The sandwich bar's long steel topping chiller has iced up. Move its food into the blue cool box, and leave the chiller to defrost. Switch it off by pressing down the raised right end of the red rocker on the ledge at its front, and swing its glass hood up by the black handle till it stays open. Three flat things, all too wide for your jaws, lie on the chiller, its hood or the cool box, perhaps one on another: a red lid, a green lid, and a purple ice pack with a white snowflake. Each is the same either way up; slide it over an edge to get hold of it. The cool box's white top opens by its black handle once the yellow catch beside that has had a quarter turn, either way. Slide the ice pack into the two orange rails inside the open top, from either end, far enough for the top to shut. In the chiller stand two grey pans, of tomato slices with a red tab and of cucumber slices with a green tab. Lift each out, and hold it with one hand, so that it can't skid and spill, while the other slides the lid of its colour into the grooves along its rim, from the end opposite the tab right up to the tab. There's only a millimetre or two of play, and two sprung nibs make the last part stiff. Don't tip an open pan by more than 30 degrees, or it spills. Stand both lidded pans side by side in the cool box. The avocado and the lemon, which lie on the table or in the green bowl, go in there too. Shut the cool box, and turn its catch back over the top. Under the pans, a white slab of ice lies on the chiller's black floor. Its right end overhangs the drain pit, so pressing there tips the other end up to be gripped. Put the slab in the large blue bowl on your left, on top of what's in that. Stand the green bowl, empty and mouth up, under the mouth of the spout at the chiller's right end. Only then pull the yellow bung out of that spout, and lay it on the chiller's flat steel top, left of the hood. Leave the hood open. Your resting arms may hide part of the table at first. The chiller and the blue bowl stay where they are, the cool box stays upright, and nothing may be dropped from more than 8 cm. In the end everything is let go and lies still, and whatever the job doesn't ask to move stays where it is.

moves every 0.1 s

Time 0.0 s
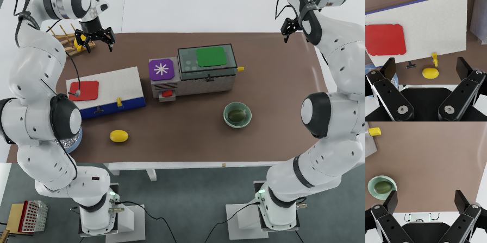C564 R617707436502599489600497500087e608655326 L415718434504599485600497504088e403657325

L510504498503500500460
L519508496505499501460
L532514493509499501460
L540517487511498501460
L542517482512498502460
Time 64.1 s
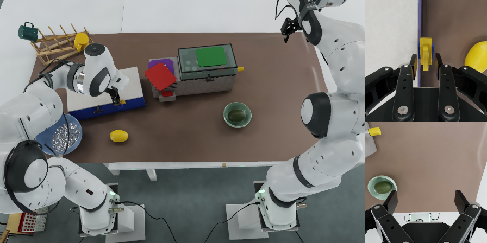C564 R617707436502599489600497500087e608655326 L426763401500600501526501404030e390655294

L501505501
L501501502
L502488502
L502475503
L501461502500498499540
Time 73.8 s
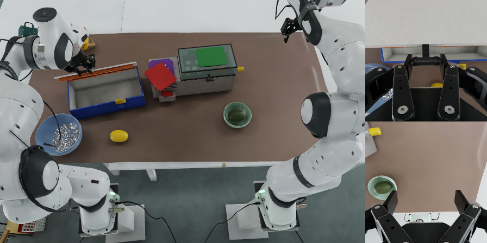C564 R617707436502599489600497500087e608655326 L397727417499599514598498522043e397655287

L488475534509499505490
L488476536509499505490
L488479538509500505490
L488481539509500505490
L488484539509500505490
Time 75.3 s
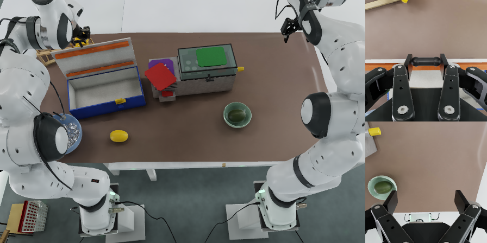C564 R617707436502599489600497500087e608655326 L389718450493593535597498523043e399654307

L495501510503500503490
L495502509503501503490
L495502510503501503490
L495502510503501503490
L495502510503501503490
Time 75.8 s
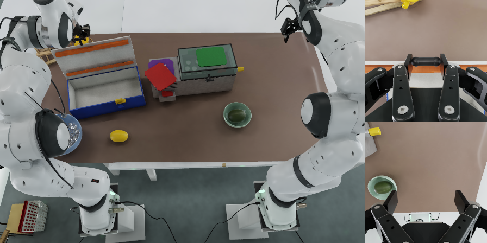C564 R617707436502599489600497500087e608655326 L388719454493593537597498523043e399654310

L496502507503500503490
L497501504502500503490
L497501501502500503490
L498501499
L498500499
L498500498
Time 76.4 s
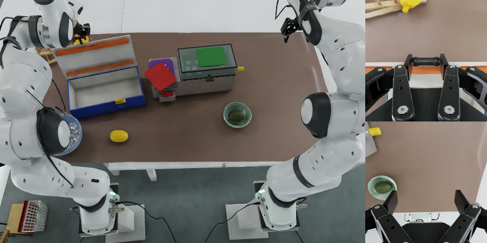C564 R617707436502599489600497500087e608655326 L388719456492592538597499523043e399654311

L498500498
L498500497
L499500496
L499500495
L499500495
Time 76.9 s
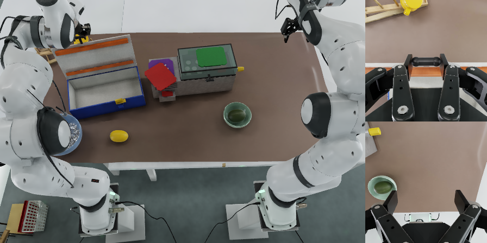C564 R617707436502599489600497500087e608655326 L388719457490591540597501523043e399654311

L499500494
L499500494
L499500494
L499500494
L499500495
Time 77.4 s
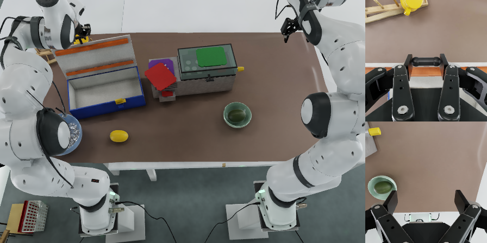C564 R617707436502599489600497500087e608655326 L388719457490591540597501523043e399654311

L499500496
L499501497
L499501498
hold
hold
hold
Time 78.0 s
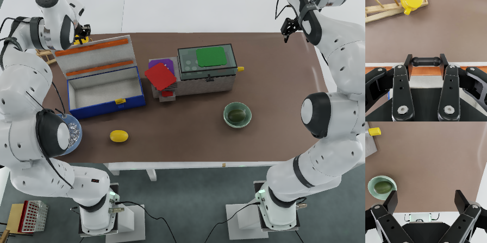C564 R617707436502599489600497500087e608655326 L388719456490591540597501523043e399654310

R489502501499504501468 L499501499499500499524
R478503502498508502468 L499501499499500499524
R464506504497514503470 L499501499499500499524
R452508505496517504488 L500500501499500499518
R453507507496517504500 L505499504501501499506
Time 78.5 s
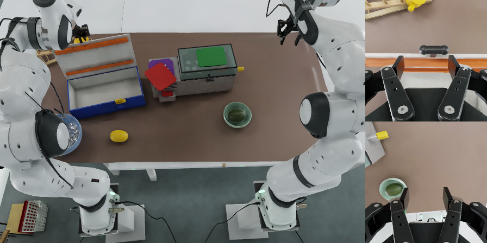C564 R608709436499599487599499487055e607655327 L385720454489592538597501524066e399654310

R453507508496518505500 L509499506
R452506509496519505500 L509499506
R456505508496518505500 L508499506
R454505508495518505500 L507499506
R452505508495519505500 L504499505
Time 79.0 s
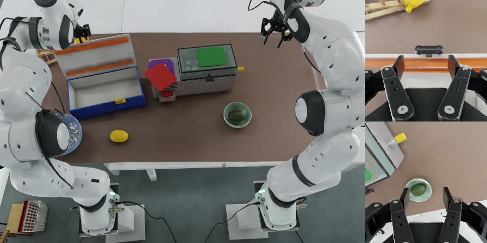C564 R592712437491598485594503466055e605656331 L387719455490592539597501523066e399654310

R454504508495518505500 L502500504
R453505508495518505500 L501500503
R451505509495518505500 L500501502
R454505509496517505500 L499501502
R452505510496518505500 L500495500
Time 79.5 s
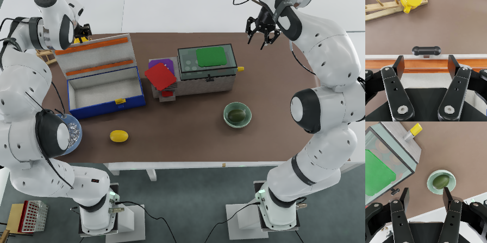C564 R576714438483597482584505446055e603658334 L388719455491591539597500523066e399654310

R450506512497519505500 L500490497
R453505512497518504500 L500487496
R452506512497519504500 L501481492
R450506512497519505500 L502477487
R453506511497518505500 L503476484
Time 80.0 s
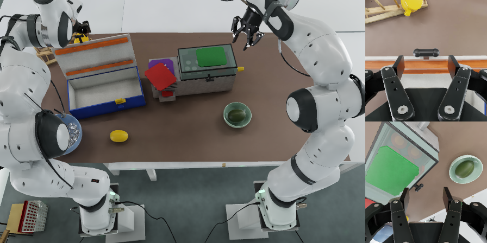C564 R559716441475595483569505428055e600659336 L388715455491591541597500523066e399654309

R452506511497519505500 L503476483
R451507510496519505500 L503479484
R454507509497518505500 L502483486
R452508509496519506500 L501489488
R450508508496519506500 L501494490
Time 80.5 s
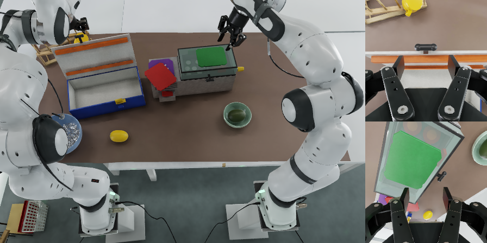C564 R543718443467593486551505414055e597660338 L388709453491591541597499523066e399654306

R454508507496518505500 L500497492
R453509506496519505500 L500498492
R451509506496520506500 L500498492
R454509506496518506500 L500498492
R454511505496518505500 L500497493
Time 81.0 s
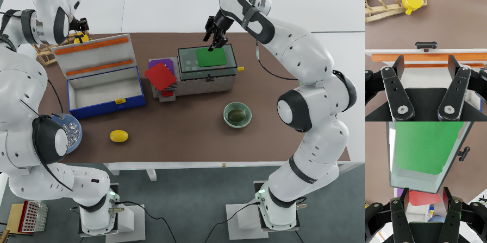C564 R526721445460591490531503405055e594661339 L389709452491591540597500523066e399654306

R453513506496519505500 L500497495
R461512505497516505500 L500497497
R468519504497513504500
R476525503497511504500
R484521502498508503500
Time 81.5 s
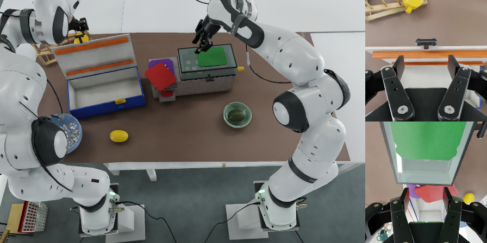C564 R515725447456590494516501401055e592662340 L389708451491591539597500523066e399654305

R490523501499506503500
R493521501499504503500
R495521500499503503500
R495518500499502502500
R495516500
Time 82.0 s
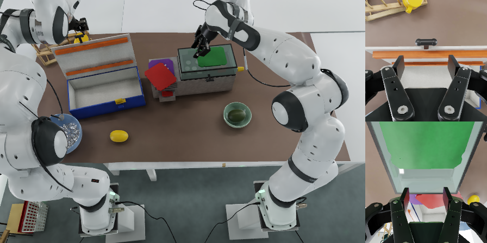C564 R514734447455589494512500401055e591663341 L389708451491591539597500523066e399654305

R495513500
R495512500
R495512500
R494512500501500503500
R494512500501500503500
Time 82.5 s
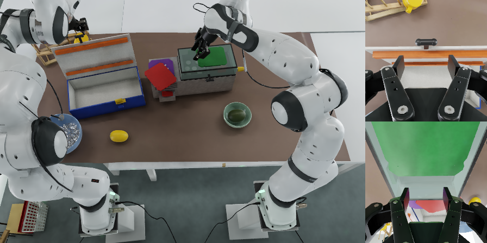C564 R514737447456589494511499401055e591663341 L389708451491591539597500523066e399654305

R494509500501500503500
R495506500
R495503500
R495502500
R496502500
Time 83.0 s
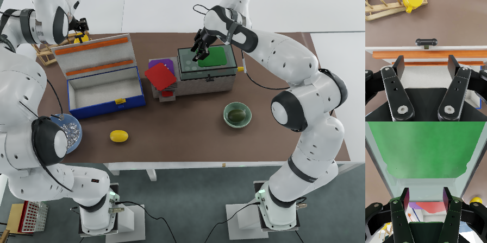C564 R513739447454589495511500401055e591663341 L389708451491592539597500523066e399654305

R497502500
hold
hold
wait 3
R501503500
R501507500
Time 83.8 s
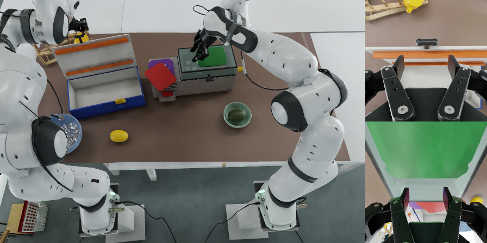C564 R512740447453588495511500401055e591663341 L389708451491592539597500523066e399654305

R502510501
R504511501
R506509502
R508506502
R513503503
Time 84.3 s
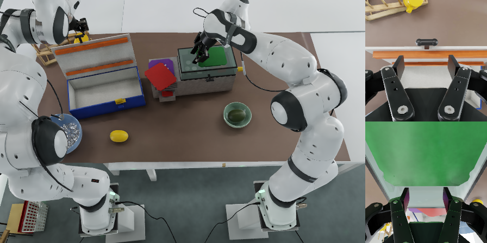C564 R513743447453588495511500401055e591663341 L389708451491592539597500523066e399654305

R516501503
R521501503
R524501502
R527501500
R529501498
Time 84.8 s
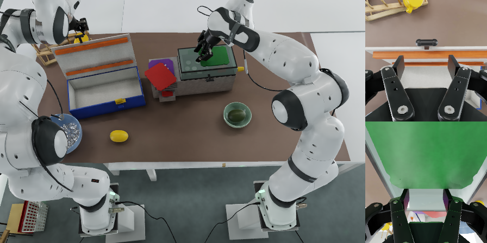C564 R518743450452588497510502401055e592663342 L389708451491591539597500523066e399654305

R530501496
R530501494
R531501494
R531501493
R525501493
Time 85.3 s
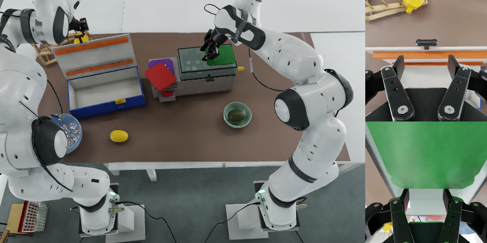C564 R525743451452588497510502401055e594662341 L389708451491591539597500523066e399654305

R523501492
R521501492
R521501492498498498500
R519501492498498498500
R520501492
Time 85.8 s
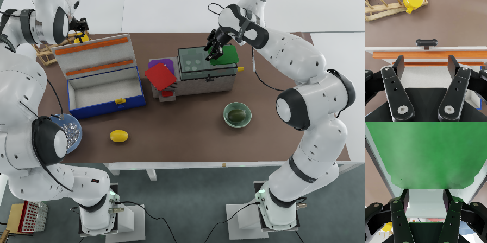C564 R529743452452588497510502401055e595662341 L389708451491591539597500523066e399654305

R520501493
R521501493
R522501493
R519501492
R516501491
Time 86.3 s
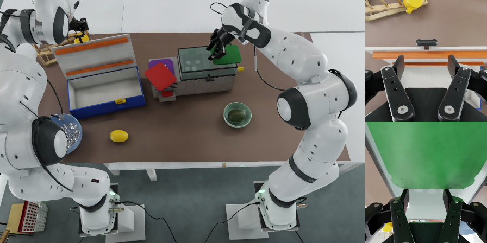C564 R532743452452588496511502401055e595662341 L389708451491591539597500523066e399654305

R513501491
R512501491
R512501491
R512501491
R511501492
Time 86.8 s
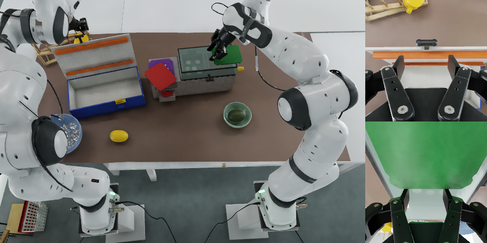C564 R533743451452588495511501401055e596661340 L389708451491591539597500523066e399654305

R509501494
R506500497
R503500499
hold
hold
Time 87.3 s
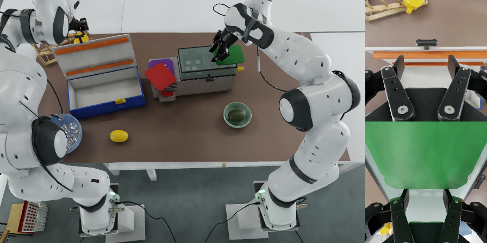C564 R535743450453588495512500401055e596661339 L389708451491591539597500523066e399654305

hold
R498500502
R498500502
R498500502
R498500502
R498500502
R498500502
R494490501
R490479501
R488460501
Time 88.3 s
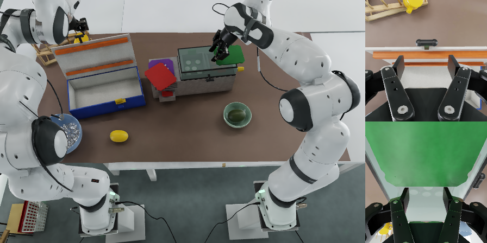C564 R534741450454589495512500401055e596660339 L389708451491591539597500523066e399654305

R488443500
R493432500503500503476
R499427501505498505476
R509446502510494509478
R518465503513491512495
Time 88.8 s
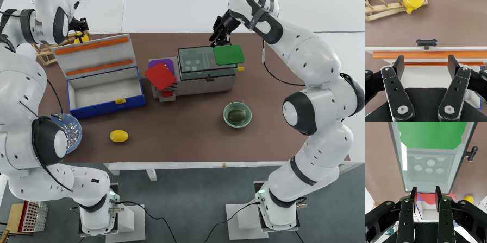C564 R534720450452588499515507401031e598659335 L389708451491591539597500523066e399654305

R524483503516488515500
R524492502518488518500
R524495501519488519500
R523494499519488519500
R523491499520489519500
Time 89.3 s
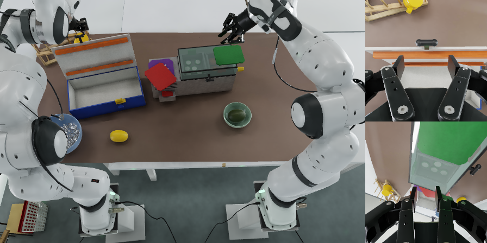C564 R544718452437578506529530409031e602656330 L389708451491591539597500523066e399654305

R523490500520489519500
R523491501521489519500
R523493501521489519500
R522496501521489520500
R522497500520489520500
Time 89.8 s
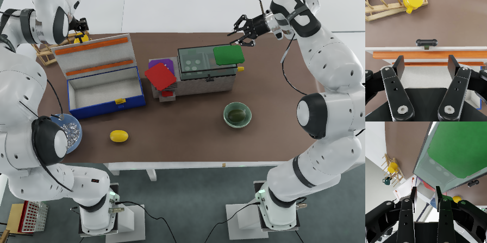C564 R553718453422562511534557425031e606656328 L389708451491591539597500523066e399654305

R523499501520489520500
R524501504520489519500
R523505507521489519500
R523509510521489520500
R523513512521489520500
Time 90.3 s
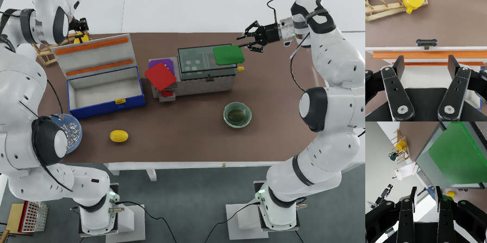C564 R563722451410543509532578446031e609657332 L389708451491591539597500523066e399654305

R524515514521489520500
R525517516521489520500
R526516518521489520500
R526516521522490519500
R527516522522490519500
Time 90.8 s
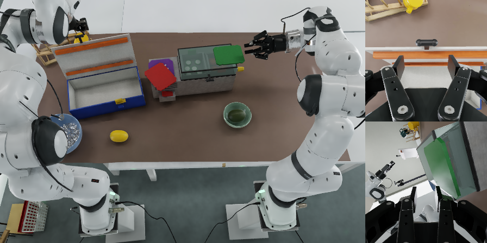C564 R572731450403523500522593470031e613664346 L389708451491591539597500523066e399654305

R527517522522490519500
R526515522521491519500
R520510522517494515500
R514509521515495514500
R509506519514496512500
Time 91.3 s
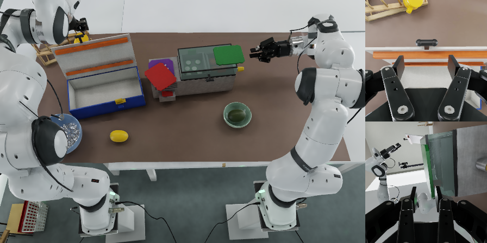C564 R580740451401509490510599489031e619675360 L389708451491591539597500523066e399654305

R507504518513496512500
R503502517510498510500
R500501516508500508500
R497500515506501507500
R496498513505502506500
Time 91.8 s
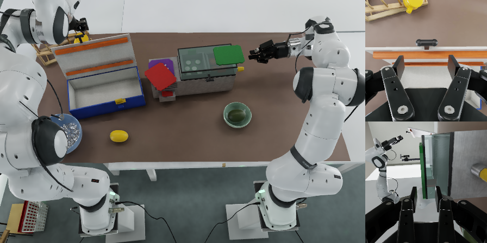C564 R580743452401505486505600496031e620681365 L389708451491591539597500523066e399654305

R495498513505503506500
R496498513505503506500
R497498513505503505500
R498497513504503505500
R499496513504504505500
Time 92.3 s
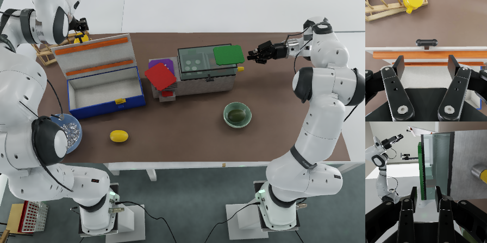C564 R579744452401504485505600497031e620681365 L389708451491591539597500523066e399654305

R500496514504504505500
R500496514504504505500
R500496514504504505500
R500497512503503504500
R501499509502502502500
R501499506
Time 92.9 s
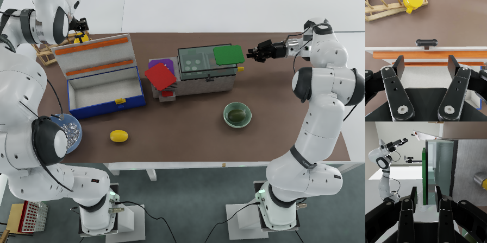C564 R578743455401500488500600499031e620682366 L389708451491591539597500523066e399654305

R501499503
R501499501
hold
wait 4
R492500498
R485501497
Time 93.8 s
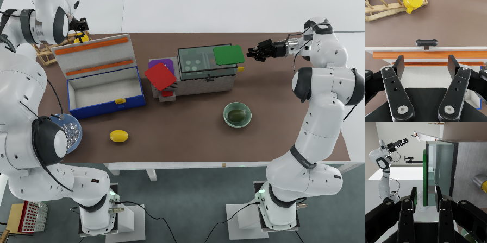C564 R579743455401500488500600500031e621683366 L389708451491591539597500523066e399654305

R479501496500499500500 L511502497
R476501495 L521504494500501501500
R476501495 L534507490501501501500
R478501494 L543510486
R481500494 L546512482502501500500
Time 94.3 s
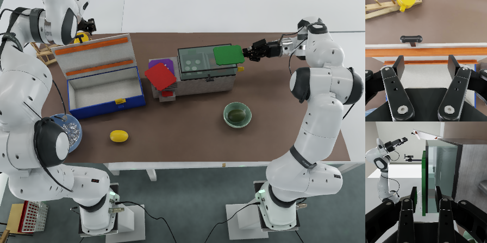C564 R572743455401500486500600500031e619683367 L396709451490591539597501522066e400654305

R487499494 L547512479
R491498494 L546511476504501500500
R494498494 L546510474504501500500
R495498494 L533508477503501500500
R496498494 L533508477503501500500
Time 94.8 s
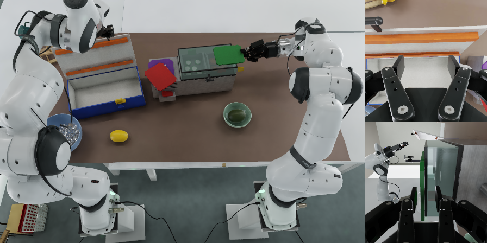C564 R569744455401500486500600500031e618682366 L415712447490591541598501521066e402654301

R497498495 L534508478503501500500
R499499496 L540510478504501500500
R500500498 L531508480503501499500
L533508479503501499500
R501502501 L533508479503501500500
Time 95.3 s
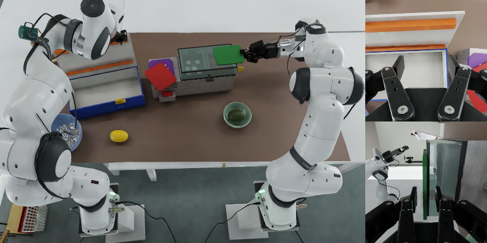C564 R569743453401500487500600500031e617680365 L427715444491590542598501520066e403654299

R501502502 L539509477504501500500
R500501502 L531508480503501500500
R500501502500499500468 L532508479503501500500
R500501502500499500468 L532508479503501500500
R500501502500499500470 L538509478504501500500
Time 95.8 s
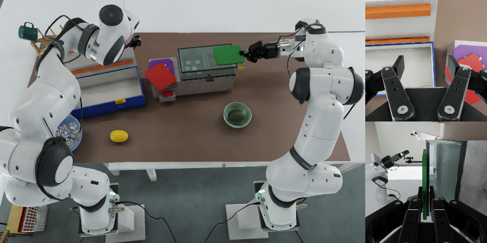C564 R569743453401500488500600500010e617680365 L442718439491589544598501518066e405654298

R501501502500499500487 L529507481504500500500
R501502502500499500493 L531508480503500500500
R501502502500499500493 L532508481503501500500
R501502502500499500493 L537510480503501500500
R501502502 L529509484503501500500
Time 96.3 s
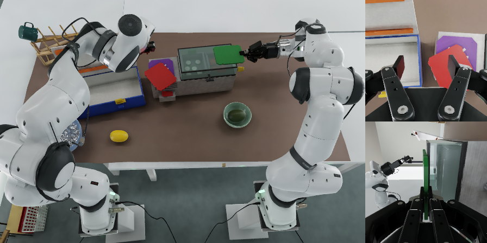C564 R569743453401500488500600500007e617680365 L454719435491588546598501518066e406654298

R501502501 L531510484503501500500
R501502501 L533511486503501500500
R501502500 L540513485503501500500
R501502500 L532512488
R501496500 L534512488
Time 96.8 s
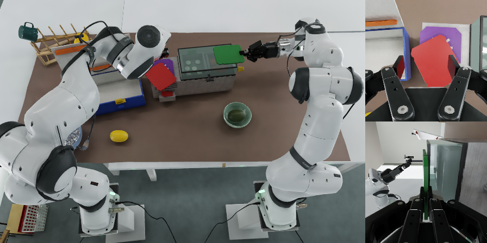C564 R569743454401500487500600501007e617681365 L468722430491587549599501517066e408654298

R501489500 L536510489502501499500
R501483500 L542510489
R500483499 L534507492
R501477497 L536507492502501500500
R501472495 L538507492
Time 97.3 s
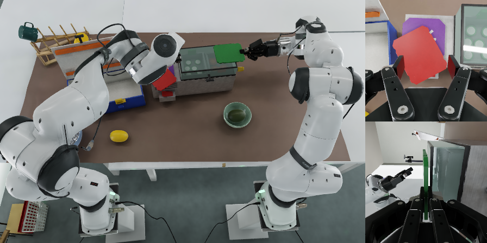C564 R569741455401500487500600501007e617681365 L480725426492586550599501516066e410654301

R502466493 L543508490502501500500
R502468492 L534507491
R507468486 L535508490
R511469480 L536508490501500501500
R515469474 L542509488
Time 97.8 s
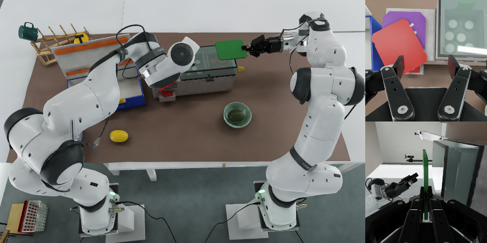C564 R570735455401501486501600502007e617679363 L493728423493585553599500514066e413655306

R513474475 L534507490
R518475466 L536508489501501501500
R522477458 L537508490
R527477451 L542509489
R521480458 L533508490
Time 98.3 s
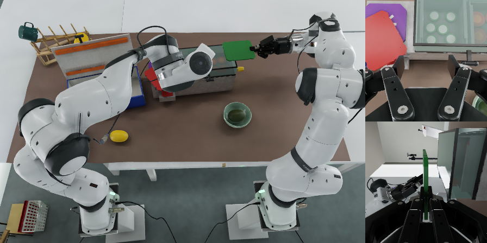C564 R577730449401500486500600501007e619674359 L507730419493583555599500513066e417656312

R521479456 L536508490501500501500
R521479453 L538509491
R524479448 L544509488502500501500
R517482456 L535508489
R519481455 L534511492
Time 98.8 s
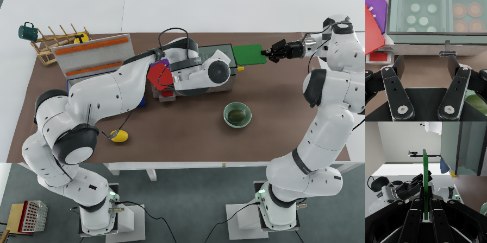C564 R588725438401500487500600499007e621669352 L522733415493582557599500512066e422659321

R519481453 L532513495500501500500
R521481450 L532514496
R516483457 L525511496
R514483460 L519514500
R511485462 L514515503501500501500
